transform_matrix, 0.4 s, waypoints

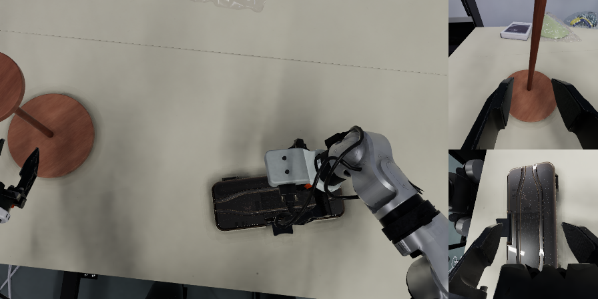R 260 -42 46, -31 53 -79, 94 26 -20, 84. L 266 352 104, 95 -13 -28, -13 -99 1, 49. Camera 146 30 833, 21 3 -98, 13 -99 0
right matrix: -0.100 0.945 -0.312 0.260 0.806 0.260 0.531 -0.042 0.583 -0.199 -0.788 0.046; gripper: 0.084
left matrix: 0.276 -0.134 0.952 0.266 -0.031 -0.991 -0.131 0.352 0.961 0.007 -0.278 0.104; gripper: 0.049

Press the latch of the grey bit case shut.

right matrix: -0.136 0.956 -0.260 0.252 0.803 0.260 0.536 -0.046 0.580 -0.135 -0.803 0.031
left matrix: 0.275 -0.134 0.952 0.266 -0.031 -0.991 -0.131 0.352 0.961 0.006 -0.277 0.104; gripper: 0.050
